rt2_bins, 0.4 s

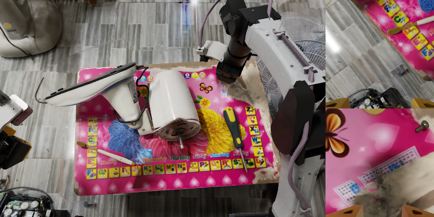R 439 -164 62, 0 -1 -100, 88 -48 1, 26. L 219 344 233, 25 -22 -94, -63 -77 1, 40. Camera 97 46 739, 33 -1 -94, -4 -100 0

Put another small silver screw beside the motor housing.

0 128 129 102 127 129 152 188 128 128 128 128 128 128 147
